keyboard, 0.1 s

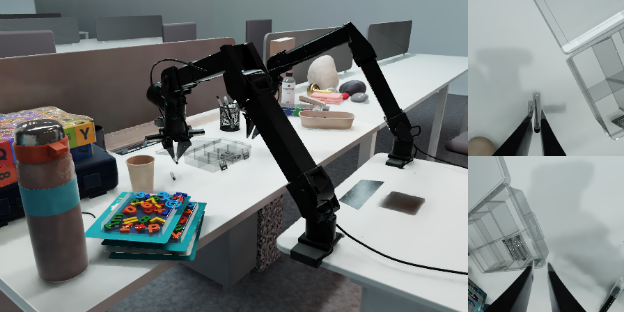R 55 399 1243, -35 93 -11, 83 36 42, 17. L -171 413 1075, -9 96 26, 93 -1 36, 8. Camera 465, 0 36 93, 100 0 0

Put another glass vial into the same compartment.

R> d6 f1 w5 e2 l1 L> d12 r2 w8 q1 l1 x6
